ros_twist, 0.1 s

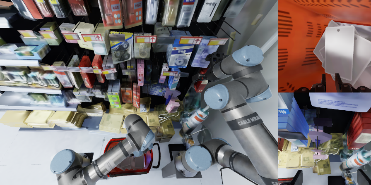R 371 -418 1164, 47 0 -88, -1 -100 -1, 88. L 140 44 292, -13 61 -78, 22 -75 -62, 19. Camera -115 -31 1662, 63 -2 -78, -2 -100 1

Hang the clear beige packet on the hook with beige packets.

right_twist: {linear: {x: 0.000, y: 0.000, z: 0.000}, angular: {x: 0.00, y: 0.00, z: 0.00}}
right_gripper: {position: 0.088}
left_twist: {linear: {x: -0.003, y: -0.005, z: -0.161}, angular: {x: 0.02, y: 0.03, z: -0.04}}
left_gripper: {position: 0.020}
